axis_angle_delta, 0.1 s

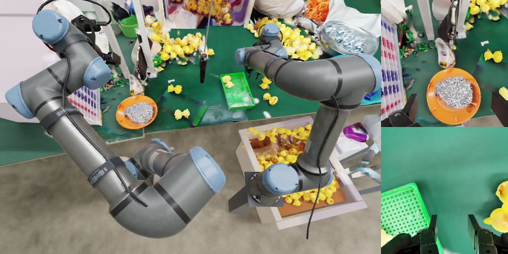R 632 -319 68, -1 0 -100, -17 -98 0, 39. L 376 370 418, 48 1 -88, 2 -100 0, 88. Camera -189 39 1001, 46 1 -89, 1 -100 0

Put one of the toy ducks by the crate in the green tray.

right position: -0.8 -7.6 0.0; rotation: 0.00 0.00 -1.00 17.5; gripper: 4.0
